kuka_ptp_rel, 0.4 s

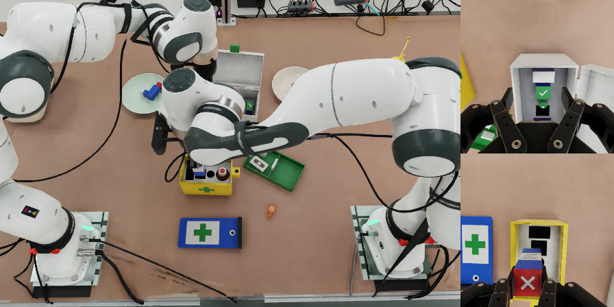R joints 74 23 -1 -99 2 120 -16, 175 101 203, -5 0 -100, 100 -4 -5, 33. L joints -19 25 -29 -104 13 125 -134, 447 69 173, -2 -1 -100, 99 -15 -2, 74. Camera -231 7 1070, 44 -1 -90, -3 -100 0

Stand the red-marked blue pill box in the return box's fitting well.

R: PTP_REL {A1 -0.58, A2 -0.20, A3 0.68, A4 -0.37, A5 -0.41, A6 0.46, A7 0.21}
R: GRIP(0.0)
L: PTP_REL {A1 -0.49, A2 1.07, A3 0.60, A4 -0.52, A5 0.47, A6 1.61, A7 -0.44}
